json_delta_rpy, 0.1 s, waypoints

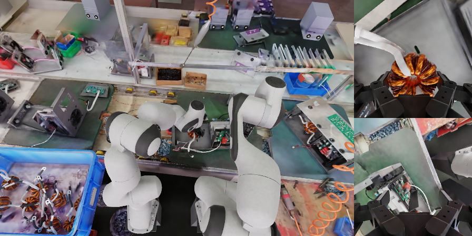R 280 -331 370, -1 -2 -100, -87 49 0, 85. L 410 -98 65, 3 -2 -100, -45 -89 0, 74. Camera -193 14 1195, 54 0 -84, 2 -100 1

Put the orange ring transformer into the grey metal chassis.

{"right": {"position": {"x": -0.1, "y": 0.0, "z": 0.0}, "rotation": {"roll": 0.0, "pitch": -0.1, "yaw": -0.1}}, "left": {"position": {"x": 1.9, "y": -3.9, "z": -9.4}, "rotation": {"roll": 0.1, "pitch": 0.3, "yaw": -0.7}, "grip": 0.40}}
